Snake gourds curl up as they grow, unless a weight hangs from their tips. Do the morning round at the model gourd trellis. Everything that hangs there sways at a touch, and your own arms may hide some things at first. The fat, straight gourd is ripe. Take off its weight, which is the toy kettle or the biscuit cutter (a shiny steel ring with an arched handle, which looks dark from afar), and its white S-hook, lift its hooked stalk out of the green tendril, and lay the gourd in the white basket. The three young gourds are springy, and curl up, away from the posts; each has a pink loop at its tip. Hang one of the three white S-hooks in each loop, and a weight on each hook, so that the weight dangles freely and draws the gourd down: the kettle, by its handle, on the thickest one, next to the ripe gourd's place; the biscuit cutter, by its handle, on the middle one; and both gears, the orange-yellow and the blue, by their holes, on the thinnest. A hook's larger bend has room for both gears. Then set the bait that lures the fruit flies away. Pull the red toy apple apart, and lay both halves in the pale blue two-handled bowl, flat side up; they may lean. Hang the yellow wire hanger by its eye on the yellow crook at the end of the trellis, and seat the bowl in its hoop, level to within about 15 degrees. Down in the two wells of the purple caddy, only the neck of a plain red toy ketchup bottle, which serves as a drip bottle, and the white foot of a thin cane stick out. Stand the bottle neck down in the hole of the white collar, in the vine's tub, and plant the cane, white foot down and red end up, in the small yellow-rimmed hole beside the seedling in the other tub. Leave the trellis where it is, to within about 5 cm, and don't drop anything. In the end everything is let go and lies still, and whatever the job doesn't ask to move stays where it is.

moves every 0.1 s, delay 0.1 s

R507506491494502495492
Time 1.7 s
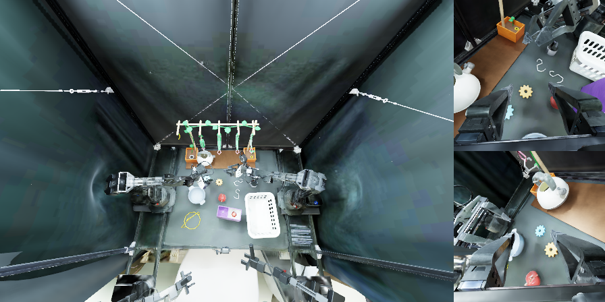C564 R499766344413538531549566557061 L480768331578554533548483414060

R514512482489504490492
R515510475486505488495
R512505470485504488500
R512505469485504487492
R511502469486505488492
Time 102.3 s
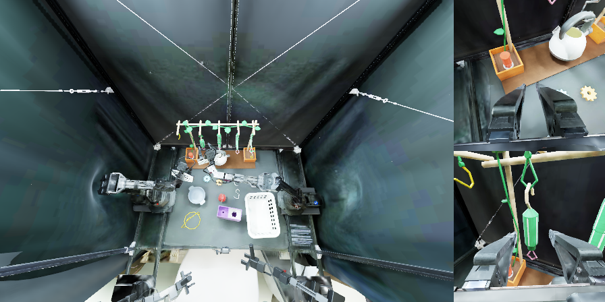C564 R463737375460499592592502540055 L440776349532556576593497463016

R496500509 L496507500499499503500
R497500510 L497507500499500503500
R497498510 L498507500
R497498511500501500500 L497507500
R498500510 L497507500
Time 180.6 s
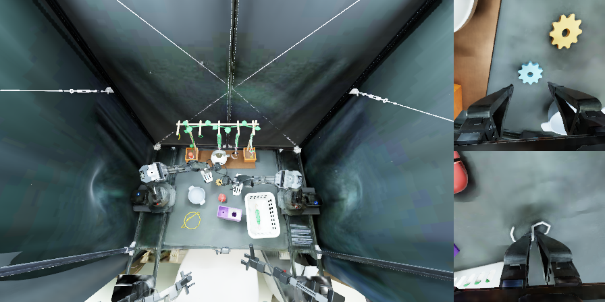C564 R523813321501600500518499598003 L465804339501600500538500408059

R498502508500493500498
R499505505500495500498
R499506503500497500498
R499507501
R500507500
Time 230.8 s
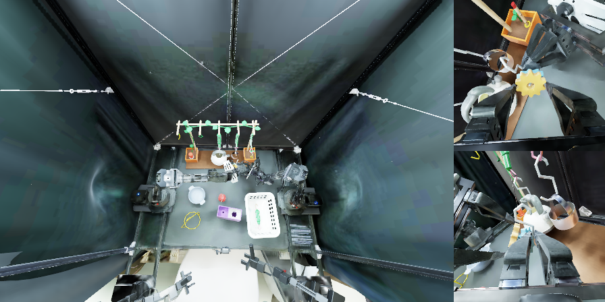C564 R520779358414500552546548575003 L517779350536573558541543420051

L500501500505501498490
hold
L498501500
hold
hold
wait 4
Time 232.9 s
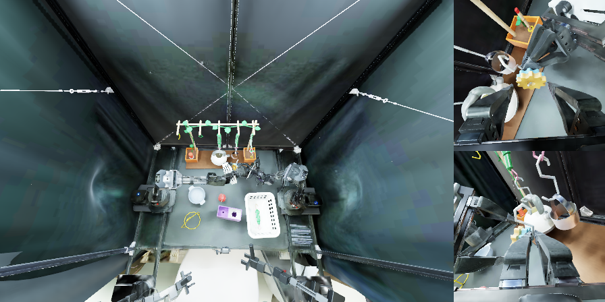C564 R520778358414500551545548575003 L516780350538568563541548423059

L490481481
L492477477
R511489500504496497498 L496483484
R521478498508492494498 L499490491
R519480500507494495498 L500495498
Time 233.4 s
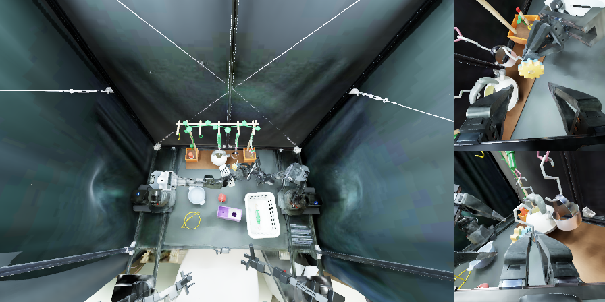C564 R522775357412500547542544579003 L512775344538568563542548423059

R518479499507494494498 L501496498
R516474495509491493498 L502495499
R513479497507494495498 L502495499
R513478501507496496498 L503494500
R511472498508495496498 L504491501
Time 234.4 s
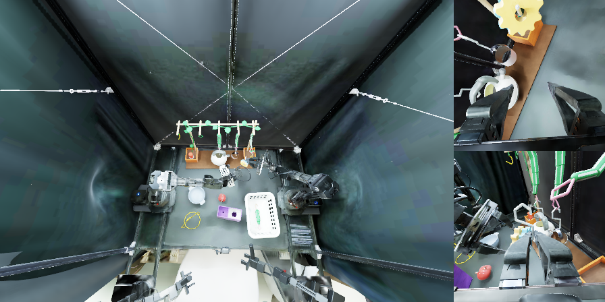C564 R533753355406502533532521592003 L512775344537569563542548423059

R508482505504499499498 L505492499
R506484504503500499498 L505492499
R505487505503500499498 L505492499
R504488504 L505492499
R504490505 L505492499
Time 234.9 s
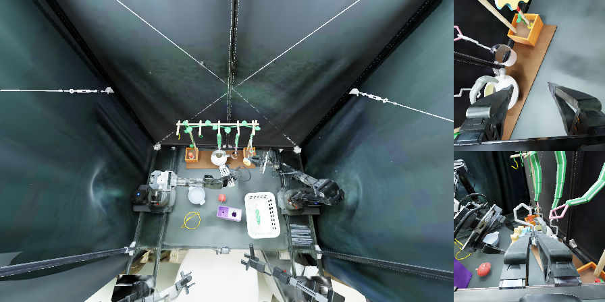C564 R536747355405503531531515594003 L512774344537568563542548423059

R504490505502501500498 L503494500
R503491506 L503494500
R501494504 L503494500
R500498503 L503494500
R499499503 L503494500
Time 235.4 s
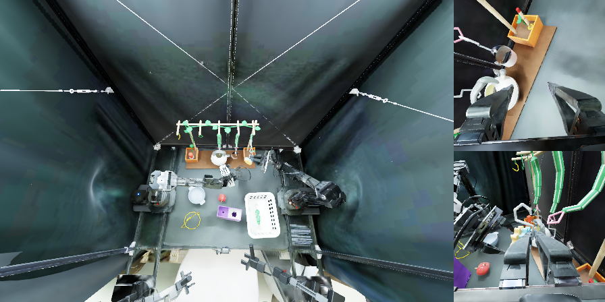C564 R538745355405502531531513594003 L512774344538568563542548423059

R500499503 L503495500
R499500503 L502496500
R499500503 L502496500
R499500503 L502495500
R499500503 L502496500
R499500503 L502496500
R499500503 L502495500
R499500503 L503495499
R499500503 L502496499
R499500502 L502496500
L502496500
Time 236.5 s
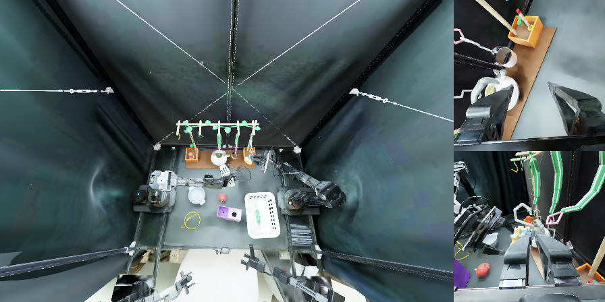C564 R538745356405502532532514594003 L513774344538568563542548423059

R499500502 L502496500
L502496500
L502496500
L502496499
L501497500
L501497500
L501497501
L502498500
L502498500
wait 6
R503500505499499500498
R505500511499499501498
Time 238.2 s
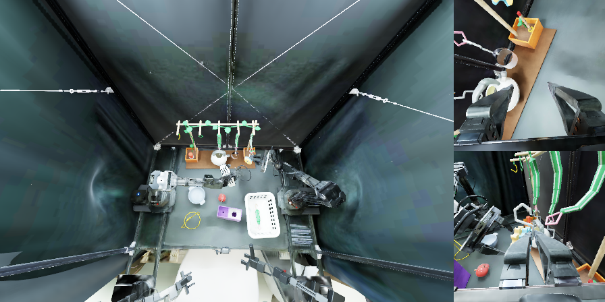C564 R537745356405502531531513594003 L513773344539568563542548423059

R507501515
R507502515498499501498
R506502511
R505502509
R504502508
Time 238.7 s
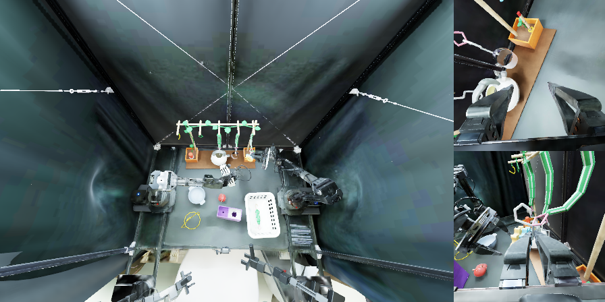C564 R540745361405501530530515594003 L513773344539568563542548423059

R503503508
R503503508
R503503508
R503501506
R502501503
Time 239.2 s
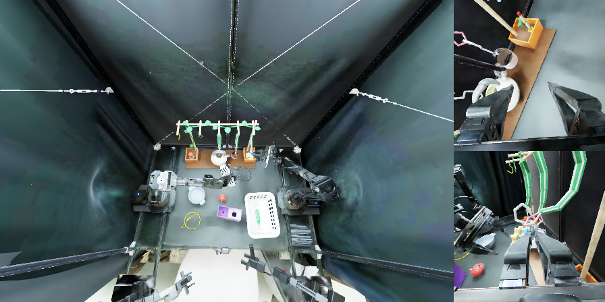C564 R541746364404501529529516594003 L513773344539568563542548423059

R502500502
hold
R501506498
R500512495498500500498
R500515495
R500516494
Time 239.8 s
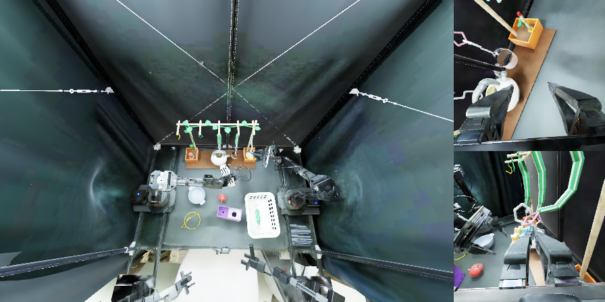C564 R541747365405500530530515594003 L513773344539568563542548423059

R501515495
R501515496
R501515496
R502516497
R502519497
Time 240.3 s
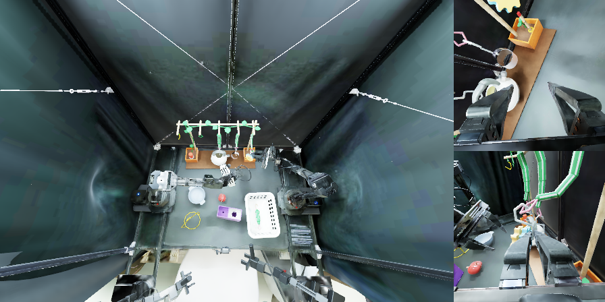C564 R541752364405500530529516594003 L513773344539568563542548423059

R503523497
R502521503
R501518508499500500498
R501516514
R501513518
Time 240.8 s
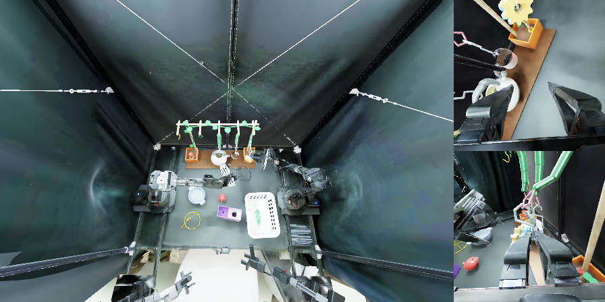C564 R541760366404501529529516594003 L513773344539568563542548423059

R501511518
R501509515
R501507512
R501504510
R501504508
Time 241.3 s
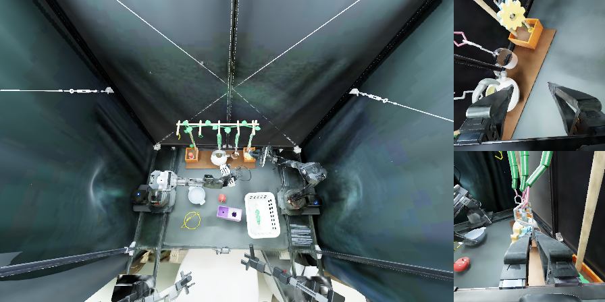C564 R541764373404500529529517594003 L513773344539568563542548423059

R501503507
R501503507
R501503507
R501501505
R501500501
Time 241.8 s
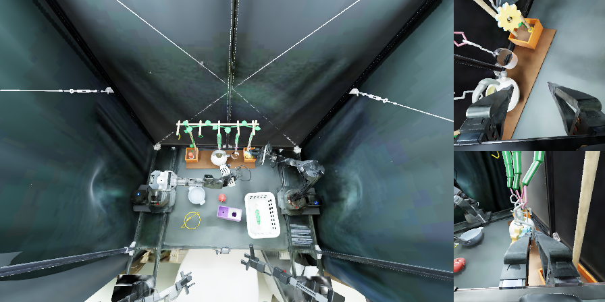C564 R540766377404500529529517594003 L513773344539568563542548423059

R501500498
R501500498
R501500498
R501501498
R502501498
R502501498
R501500498
R501500498
R502500498
R502500498
R501500498
R501500498
R502500498
R501500498
R501500498
R502500498
R502500499
R501500498
R501500498
R501501498
R501500498
R502501498
R501500498
R502500499
R501500498
R501501498
R501500498500500499514 L491501498493499496500
R502501498500500499509 L482501497486498493500
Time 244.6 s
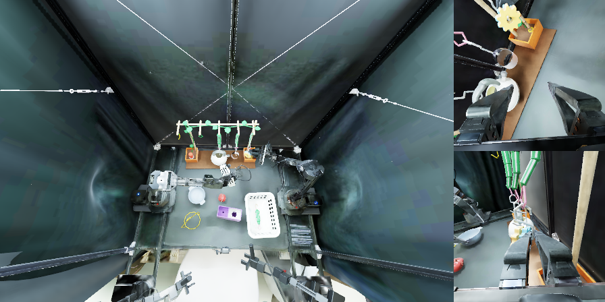C564 R540766377404500530529516594004 L513773344539568562542547422059

R513499494500500499505 L476500498481496491500
R524498490 L474499500479495490500
R531499486 L475499498479495490500
R531500484499501499500 L476499497479495490500
R517507473498504495515 L478500496481496491500
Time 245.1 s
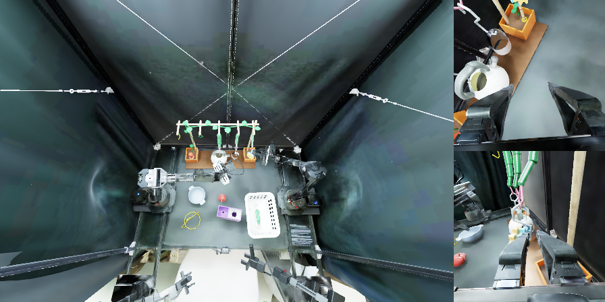C564 R549766374405501530530516594011 L503772341547578542551514415059

R504511463498507491515 L481501496483497491500
R496513461497507490508 L484501497485497493500
R491515460498504489511 L485501497486497493500
R489517461499503488510 L485502497486497493500
R488519459498503486506 L485501497486497493500
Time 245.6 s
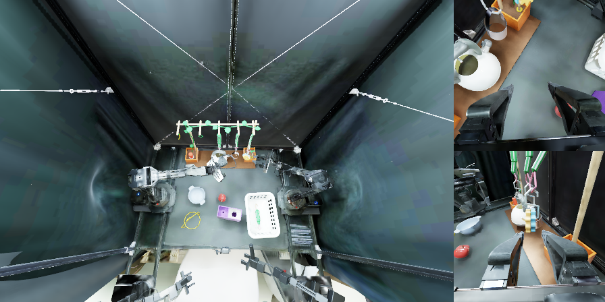C564 R548770362408513538540512591032 L497771339555579527554492416059

R483518460498501485517 L484501497485496493500
R480517462499498485517 L483501497484496493500
R481515467499498486509 L485501498485496493500
R481516469498497486510 L485502497484496493500
R479515470498496485509 L484502496483496492500
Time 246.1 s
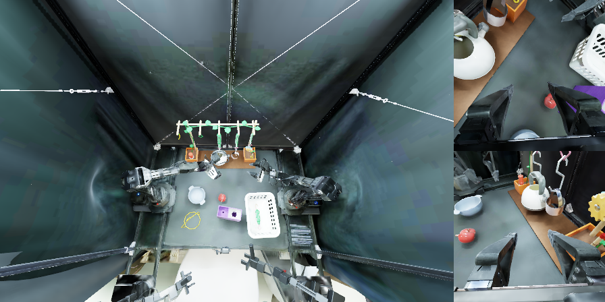C564 R539777347413533537540504591053 L491770338562577513554469422059

R480512475498496487505 L486502497485496493500
R479513475497496486500 L485502497484495493500
R477515474496496484500 L484502496483495493500
R480514476497496486500 L486502497485496494500
R479514475496495485500 L484502497483496493500
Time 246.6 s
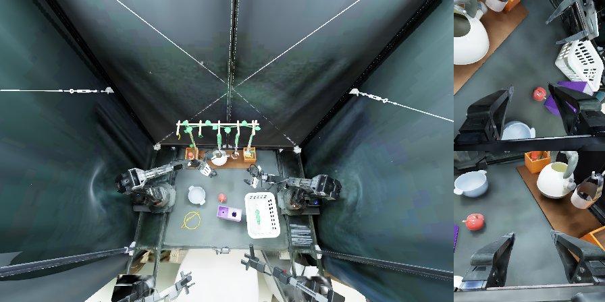C564 R528784335422555529534498594060 L484769336571570499552446434059

R476513475495496483500 L482502495481496492500
R482509481497497487500 L486502497485496494500
R481508480497496486500 L486501497484496494500
R477510478495496483500 L483501494481496492500
R473511471493494481500 L486502498485496494500
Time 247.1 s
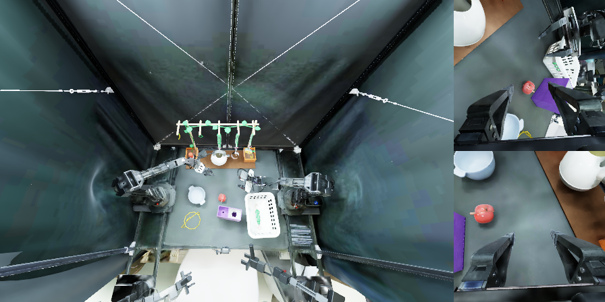C564 R518789326435573521527497596060 L477768334578561486547427450059

R473511468491493481500 L494502501492497497500
R474509469491493481500 L499504499496499499500
R475507470491493482500 L500505498
R477506471491492483500 L500503498
R481504475492492486500 L501501499499500500500
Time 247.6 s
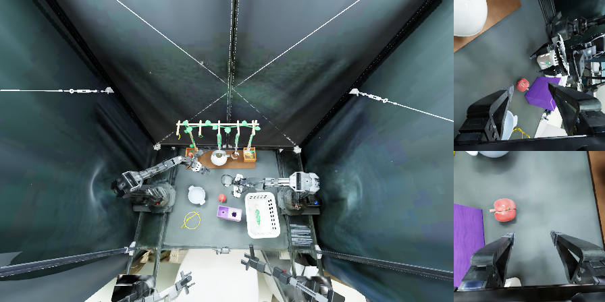C564 R506795313458591503517504599060 L476767334580557484546423456059

R485502479494494489500 L502499500
R488500483495495491500
R490499485496494493500 L502500501
R492498488496495495500 L502500501
R493496490497496496500 L502501501
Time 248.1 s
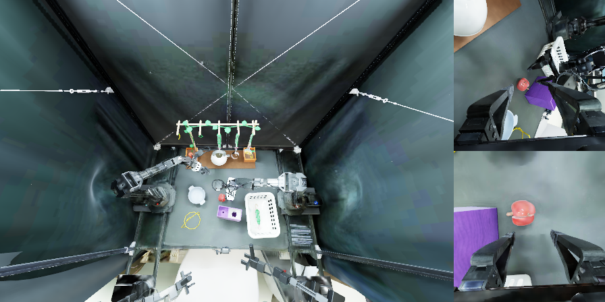C564 R501798306472596492510511599060 L476767334580558485546424455059

R494496491497496497500 L502501500
R495496491498496497500 L502501500
R496496492498497497500
R499497496 L501502500
R501497498500499499500 L501502500
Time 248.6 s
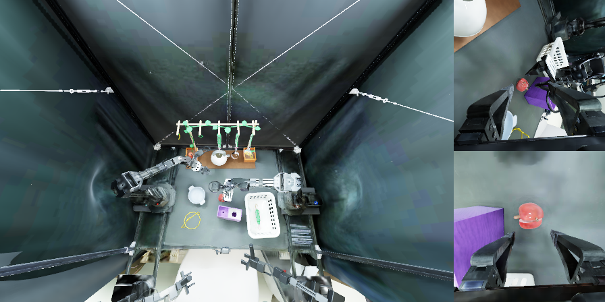C564 R499799303478597487507515599060 L476766334581557485546423456059

R502496500 L501503500
R502496500 L501502500
R500494500 L501502500
R501494500 L501502500
R500494500 L501502500
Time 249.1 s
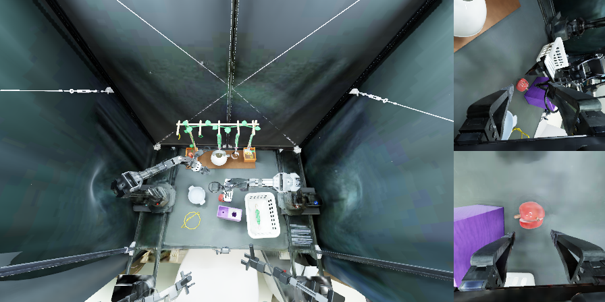C564 R499799303479597487507515599060 L476766334581557485546423456059

R501494500 L501502500
R501495500 L501502500
R500494500 L501502500
R500494500 L501503500
R500494500 L501502500
R500494500 L501502500
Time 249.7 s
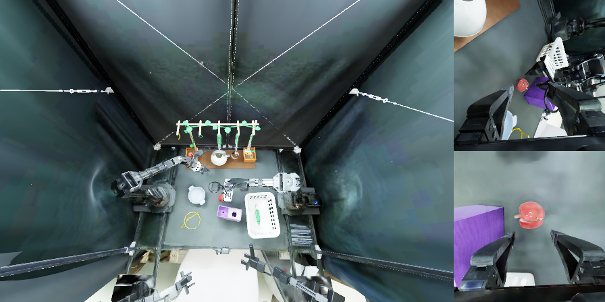C564 R499799303479597487507515599060 L476766334581557485546423456059

R500494500 L501503500
R500494500 L501502500
R500495499 L501502500
R500494499 L501502500
R500495499
R499494500 L501502500
R500495500 L501502500
R500494499 L500502500
R500494499
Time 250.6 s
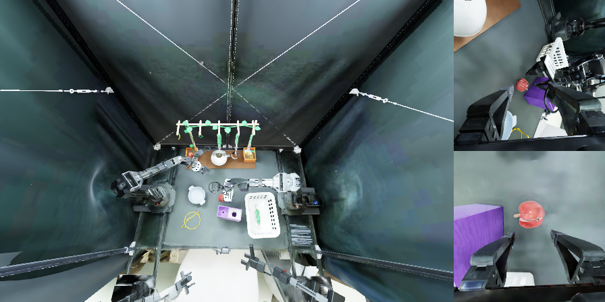C564 R500800303479597487506515599060 L476767334581557485546423456059

R500494500
R500494499
R499494499
R500494500
R499494500
R499494500
R499494500
R499505497500503501500
R498514494500505501500
R500518494500504500500
R502520494
R501519496500502498500
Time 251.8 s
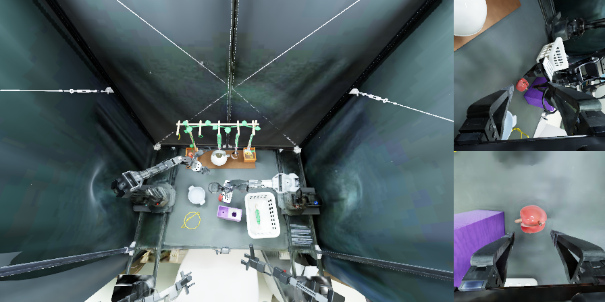C564 R498802302476596488510515598060 L476767334581557484546423456059

R503514498
R501512498500500499500
R499511498
R499510499
R499510498
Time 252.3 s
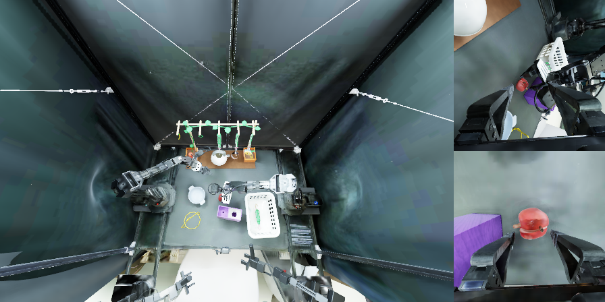C564 R497808301477597489512514598060 L476767334581557484546423456059

R498508498
R497508498500500501500
R498506498
R499503499
R502503499
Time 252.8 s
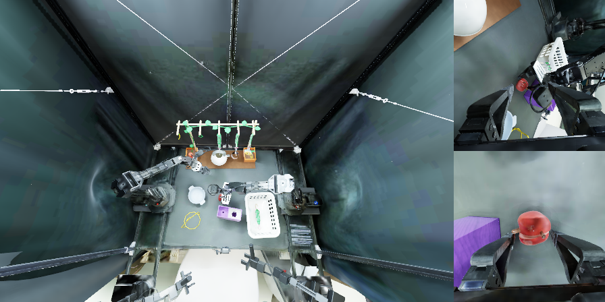C564 R496810301477597489512514598060 L476767334581557484546423456059

R502502500
R502502500
R503503500
R503502499
R503502500
R503502500
R503502499
R503503500
R503503500
R503502499
R503502500
R502501501
hold
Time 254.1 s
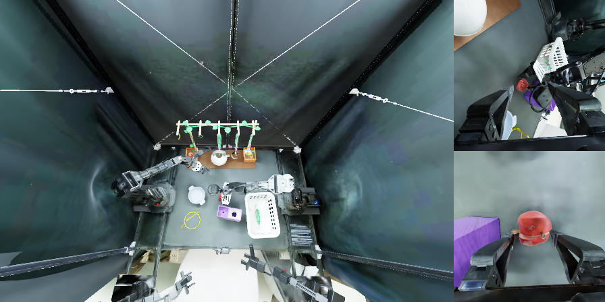C564 R496811301477597489512514598060 L476767334581557484546423456059

hold
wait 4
R500499500500501500476
R500500501500501500476
R500500500500500500487
R500500500500500500489
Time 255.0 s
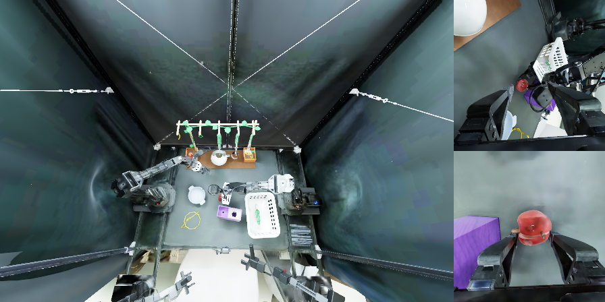C564 R496811301477597489512514598048 L476767334581557484546423456059

R500500500500500500489
R500500500500500500489
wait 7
R499485501500500501490 L499498485494499496500
R497470502501500503490 L499496471487498493500
R496468502501500503490 L498496472488499494500
R494471504503496508490 L500495474485499492500
R496477507505492511490 L502493477483498490500
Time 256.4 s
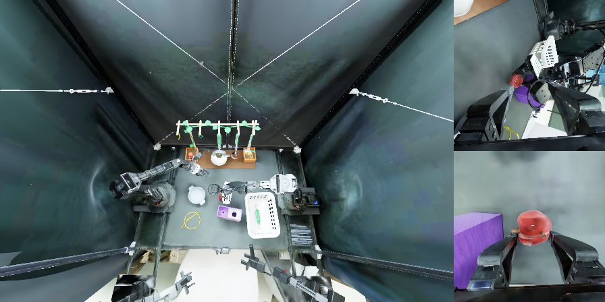C564 R497805301476596489509513599048 L476765326585548479541414469059

R496478509508489515490 L506497476480497489500
R495479510509488516490 L509500476479496489500
R494480511510488517490 L507503483485498494500
R494480511510488517490 L503503491492499498500
R494481511511488516490 L500503497
